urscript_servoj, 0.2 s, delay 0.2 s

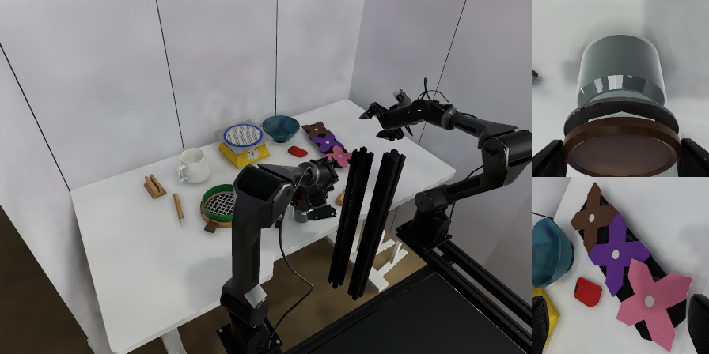R joints -10 57 -37 16 26 40, 296 -332 182, 77 0 -64, -56 -49 -67, 78. L joints -69 99 -63 39 45 103, 221 -11 74, 49 -14 -86, 28 96 0, 61. Camera -393 497 848, 64 -40 -66, -53 -85 0
servoj([-0.1775, 0.9867, -0.6520, 0.2835, 0.4486, 0.6994]) # right
rq_move(55) # right
servoj([-1.2062, 1.7366, -1.1010, 0.6832, 0.7902, 1.7892]) # left
rq_move(98) # left

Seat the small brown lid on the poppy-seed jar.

servoj([-1.2123, 1.7322, -1.1084, 0.6769, 0.8044, 1.7934]) # left
rq_move(112) # left
